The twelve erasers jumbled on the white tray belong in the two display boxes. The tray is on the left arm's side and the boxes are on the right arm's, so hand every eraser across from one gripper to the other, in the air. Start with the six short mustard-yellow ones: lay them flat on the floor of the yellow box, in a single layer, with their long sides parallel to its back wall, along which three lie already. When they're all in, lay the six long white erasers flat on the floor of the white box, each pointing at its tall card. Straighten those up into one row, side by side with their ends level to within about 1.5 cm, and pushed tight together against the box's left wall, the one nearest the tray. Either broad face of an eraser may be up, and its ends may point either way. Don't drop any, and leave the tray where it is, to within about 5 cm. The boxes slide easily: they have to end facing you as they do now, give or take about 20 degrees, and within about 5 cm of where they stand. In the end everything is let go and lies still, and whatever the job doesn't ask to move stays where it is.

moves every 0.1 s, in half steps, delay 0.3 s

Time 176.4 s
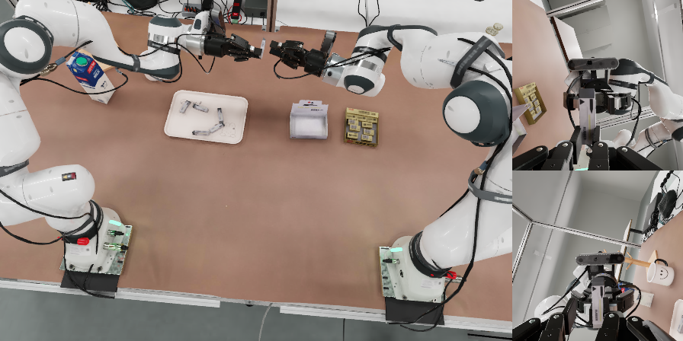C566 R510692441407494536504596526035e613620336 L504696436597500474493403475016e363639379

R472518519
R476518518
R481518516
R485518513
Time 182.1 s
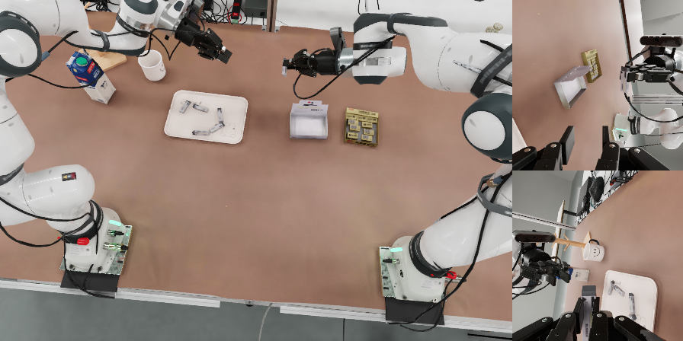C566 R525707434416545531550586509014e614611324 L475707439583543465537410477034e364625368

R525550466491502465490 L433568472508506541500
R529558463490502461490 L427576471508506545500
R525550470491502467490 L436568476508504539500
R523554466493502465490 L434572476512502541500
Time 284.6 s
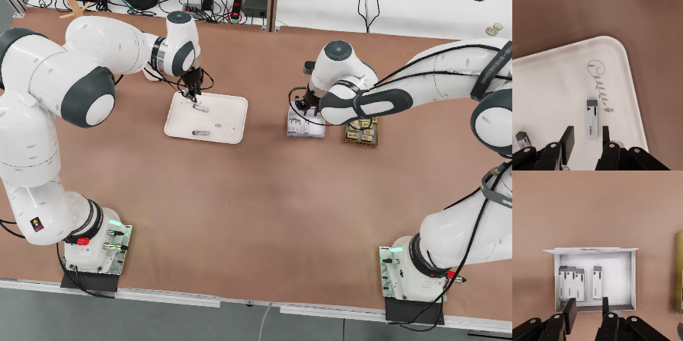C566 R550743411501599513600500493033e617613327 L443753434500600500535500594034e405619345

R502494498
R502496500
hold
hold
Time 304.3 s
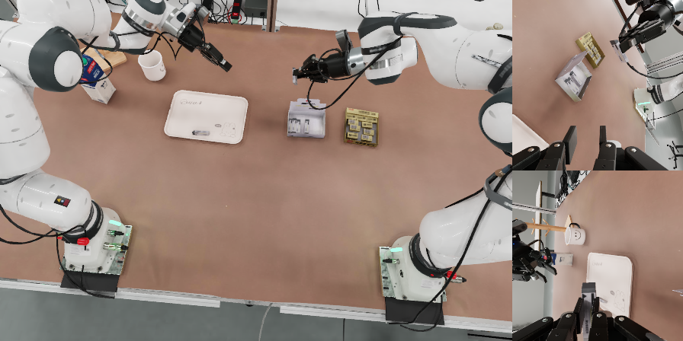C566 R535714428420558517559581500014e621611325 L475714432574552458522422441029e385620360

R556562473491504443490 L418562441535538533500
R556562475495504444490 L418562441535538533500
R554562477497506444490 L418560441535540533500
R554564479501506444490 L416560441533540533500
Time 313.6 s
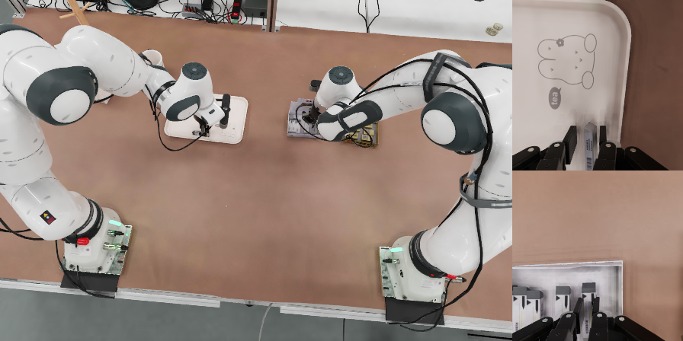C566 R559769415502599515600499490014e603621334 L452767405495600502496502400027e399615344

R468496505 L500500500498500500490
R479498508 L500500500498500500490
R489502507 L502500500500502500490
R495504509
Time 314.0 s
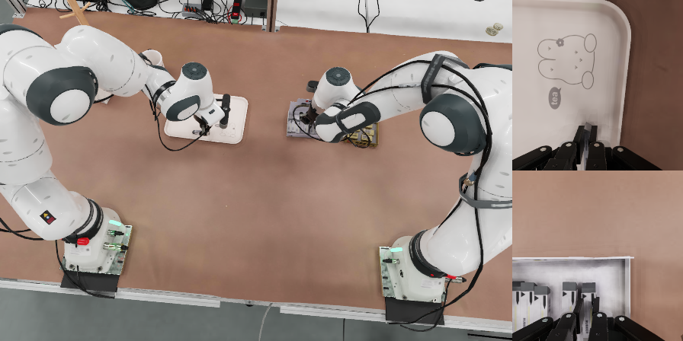C566 R556768414502599516600500491014e602621333 L452767405495600502496502400010e399615344

R495504509500502498514
R495504509
R495504509
R497506506500500500496
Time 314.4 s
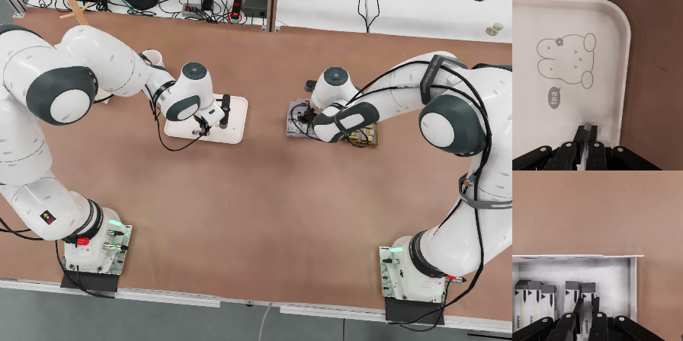C566 R555768414502599516600500490014e601621333 L452767405495600502496502400010e399615344

R498506504500500500490
R498506502500500500491
R500504502
hold
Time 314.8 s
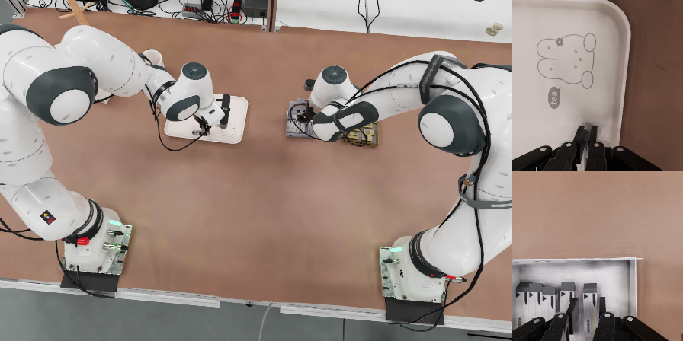C566 R554768415502599515599499490018e601622333 L452767405495600502496502400010e399615344

hold
hold
hold
hold
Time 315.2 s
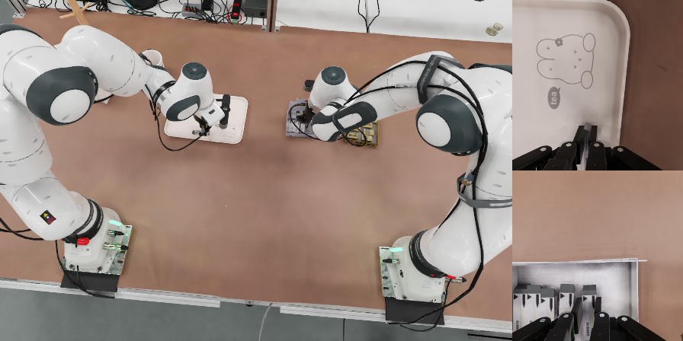C566 R554769415503599515599499490018e601622334 L452767405495600502495502400010e398614343

hold
R500488498 L500480502
R500480498 L500460502
R500462496 L502436502497488492490
R501448492 L502418502495478486490
R503422486 L508406503492464479490
R504402478 L510400503489458473490
R503382468 L519402508489454471490
R504368459 L525408514489452471490
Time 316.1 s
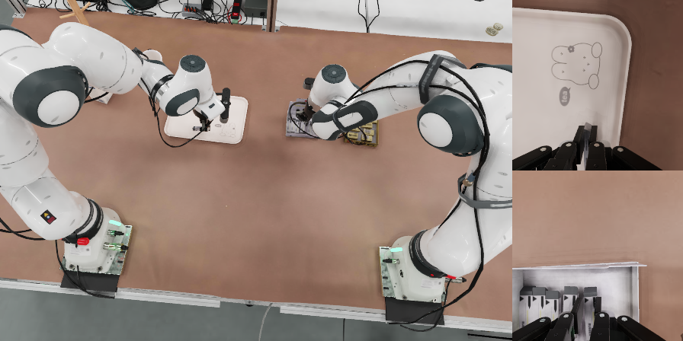C566 R554765416502599517599500490018e602620332 L454757407499600501503501400010e394611340

R504366453495498509517 L534418521489452471490
R504370451494496517517 L545426530487450471490
R500378454495490529515 L558434539487448469490
R500386462497488536500 L567440548487448469490
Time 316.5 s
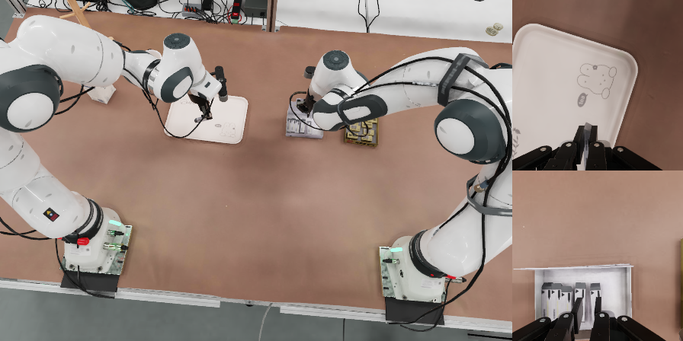C566 R552748416502598517599499489019e606614324 L458742409514599499524496403010e388607335

R493396472501486538500 L571448554487448469490
R484402483505488538500 L572454558487450469490
R485430485507490530500 L557472547488460477490
R472438497513490529500 L559480553488460477490
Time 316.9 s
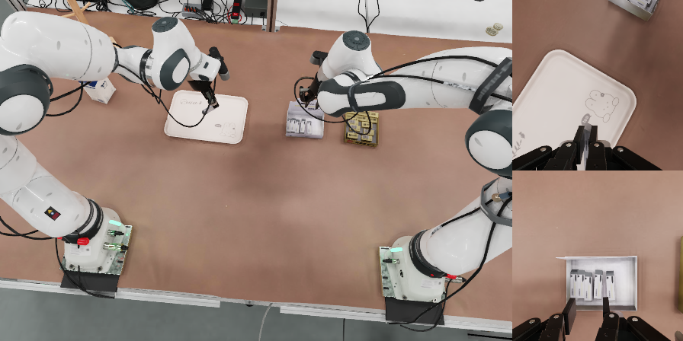C566 R549731414486598515598516493034e612608315 L466732415529596500544487411010e386606333

R460444506515492531500 L564486558487458473490
R466456505514494525500 L557494555490464477490
R461460514516494525500 L562496563490462477490
R450458523520494526500 L567492568489458473490
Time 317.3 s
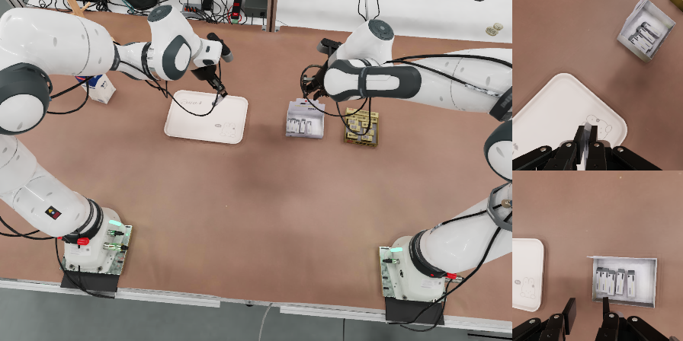C566 R545721415471594518595530497034e615606310 L473725419538592501555478419010e386606334

R458464520518494522500 L558496561490462477490
R451468531522496524500 L562494567490462475490
R440472542524496526500 L565490570489458471490
R450482541522496520500 L556494565492464475490
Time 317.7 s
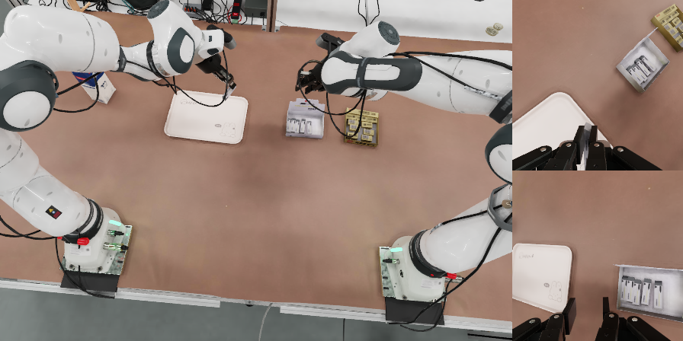C566 R536714418457587525590544503034e615605309 L481720426549587505564468430010e388608336

R442490550522498520500 L558494567489462473490
R437492556524498522500 L561492571489462471490
R445494553522500518500 L552494565490466475490
R449496553522500516500 L550498564492468477490
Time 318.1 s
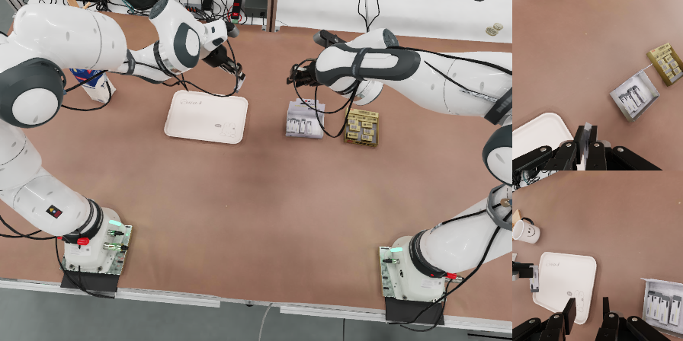C566 R528710421447578533584553510034e613606311 L489716431558581509568458440010e390609339

R454496550519502514500 L544500562492470477490
R458494546519502514500 L542502558492470479490
R466494543517502512500 L535506555492474481490
R477496534513502507500 L524512546495480486490
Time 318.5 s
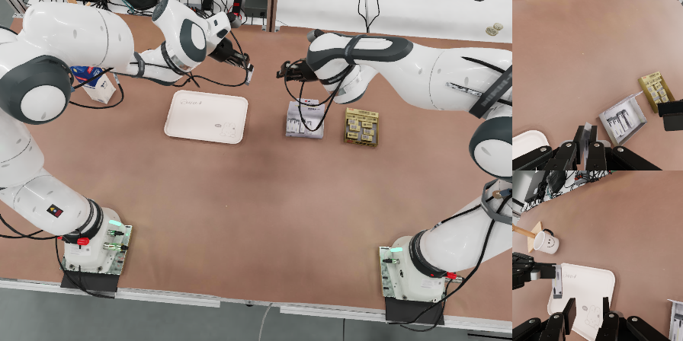C566 R519709427440569540579560516034e610609316 L496712437566574515570448450010e392611342

R483498530511502505500 L518514545495482488490
R486498525509504505500 L516514541497484488490
R486498523511504505500 L516514541497484488490
R486498521511504505500 L516514541497484488490
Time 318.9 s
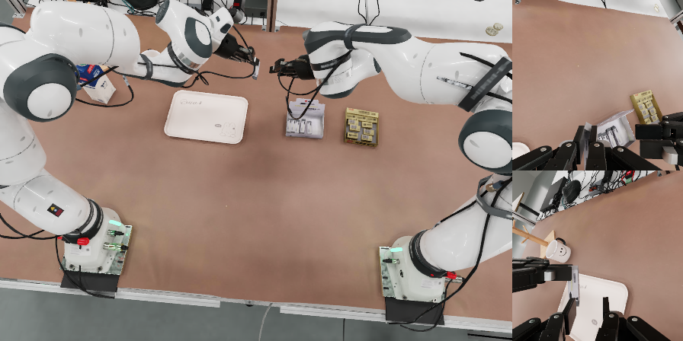C566 R514708431436563544576562520034e608611321 L501710440569570518569442457010e393613344

R486498521509502505500 L516516541497484490490
R484500522508502503500 L514516541497484490490
R488502517506502503500 L511518537497486492490
R491502513 L507522533497488494490
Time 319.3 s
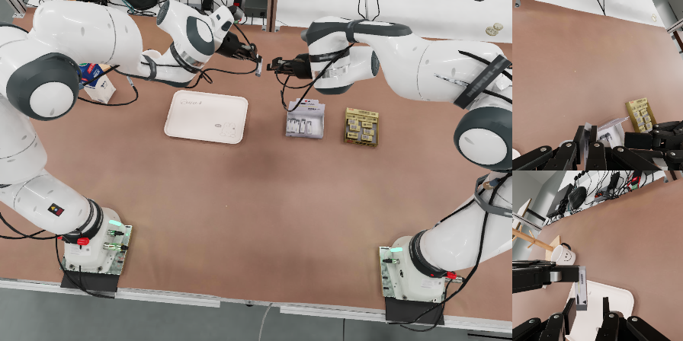C566 R512707433434559547574564522034e607613322 L503708442572567520568439460010e394614345

R495504511 L503524532497490494490
R497502508 L501524530498490496490
R497502506 L501524528500490496490
R498502504 L501524528500490496490
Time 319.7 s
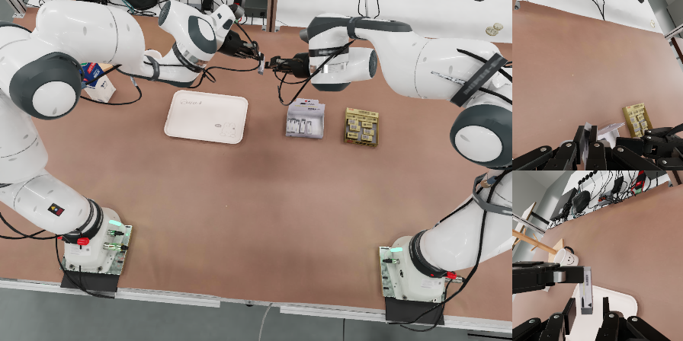C566 R511707434434557548573564524034e606614324 L504707443573566521568437462010e395614346

R498502504 L502522524500492498490
R500504504 L501516516
R502502504 L503506510
R504500504 L502498504
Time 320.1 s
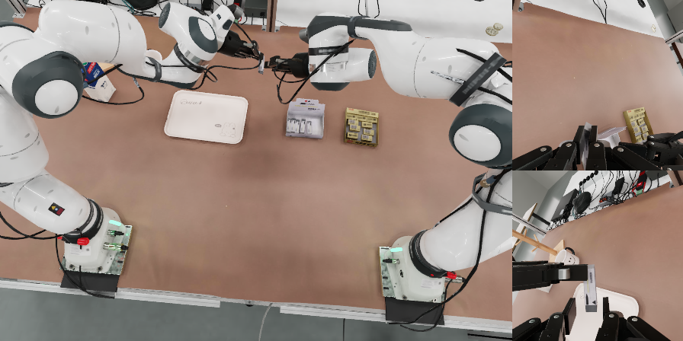C566 R510707434433557548572565524034e606614324 L504710445573565523568436464010e395615348

R504500504 L500494498
L498494496
L495496494
L495498494
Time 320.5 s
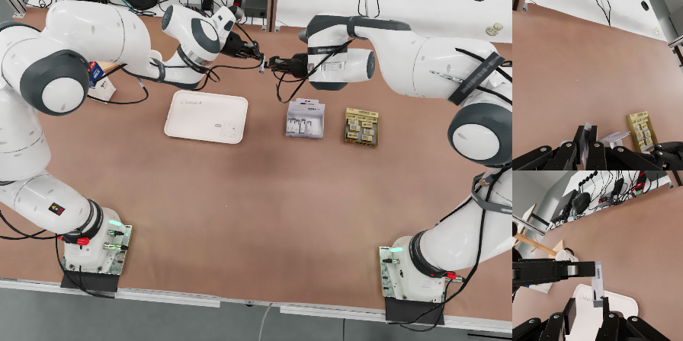C566 R510707435434557549573564524034e606614325 L505711447573565524568436465010e396617350

L495498494
L495498494
L495498494
L495498494
L495498494
R495510511505502493500 L495498494
R490518521509502489500 L495498494
R486522527511502487500 L495498494
R478526526507500491500 L495498494
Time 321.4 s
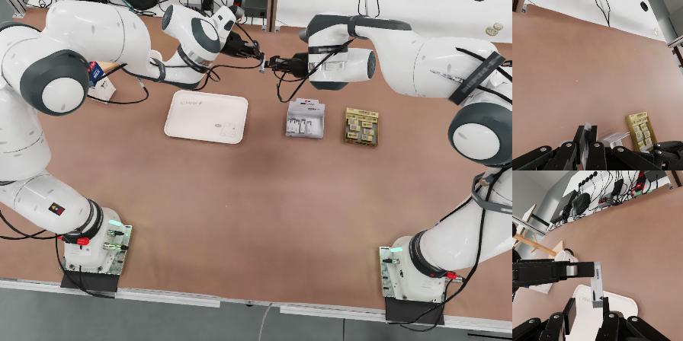C566 R511707435434557549573564524034e606615326 L505711447573564524568436465010e396617350

R476524526504500496500 L495500494
R480520524 L495502494
R484516522 L498502496
R484512520
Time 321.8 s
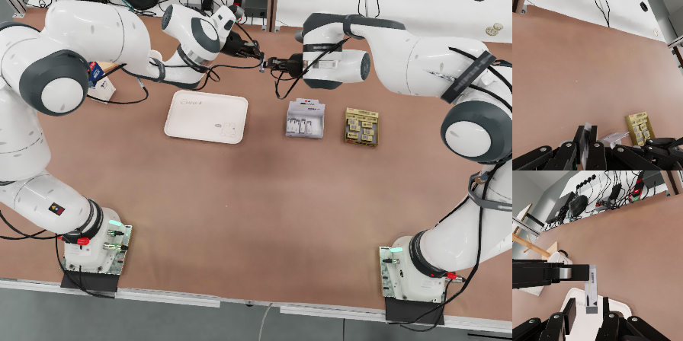C566 R509710438437558552576559526034e604617328 L505710447573564524568436465010e396617349

R483510516
R483510516
R487506511
R491504509
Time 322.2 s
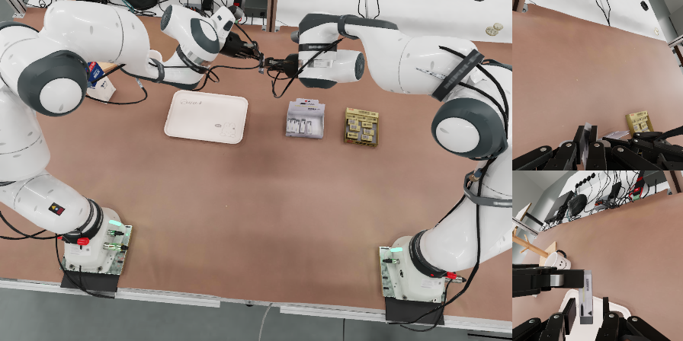C566 R507713440437558552576560526034e602620331 L504711446572565524569436465010e396616349

R495502507
R497500506
R498498504
R498498504
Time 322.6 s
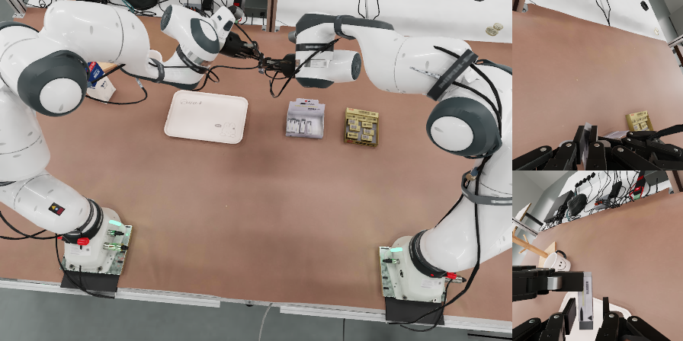C566 R506714441437558552576560526034e601621332 L504711446572565524569436465010e396616349

hold
hold
hold
hold
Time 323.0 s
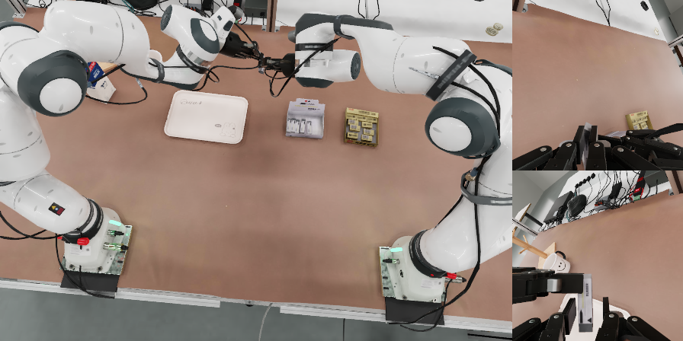C566 R506714442437558552576559526034e600621332 L504711446572565524569436465010e396616349

hold
hold
hold
hold
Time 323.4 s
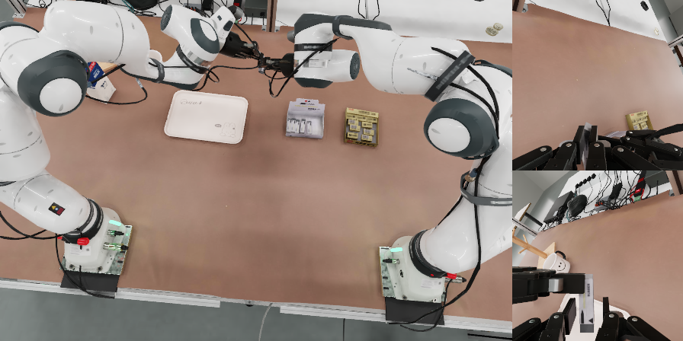C566 R506714442438558552577558526034e600621332 L504711446572565524569436465010e396616349

R500500500500500500465
R500500500500500500465
R500500500500500500467
R506504501498502498485
R506504501498502500486
R506504501498502500486
